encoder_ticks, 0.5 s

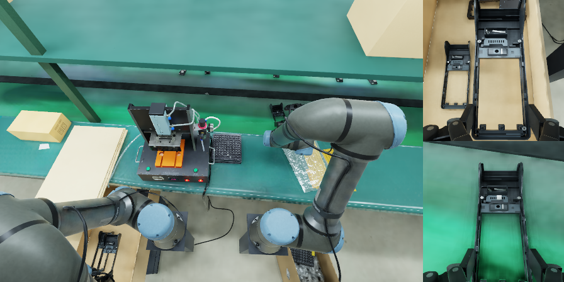R joints -96 -121 -125 8 100 -13, 593 -370 5, 57 10 -81, 17 -99 0, 69. L joints 65 -113 -140 -38 79 157, -171 497 -102, 42 0 -91, 0 -100 0, 70. Camera -126 1 953, 53 4 -85, 4 -100 -2
955,675,624,2144,3180,1896,69,2787,765,451,1614,2950,3832,70

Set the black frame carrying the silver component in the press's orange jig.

957,675,624,2139,3173,1901,40,2771,459,463,1909,2944,3816,40
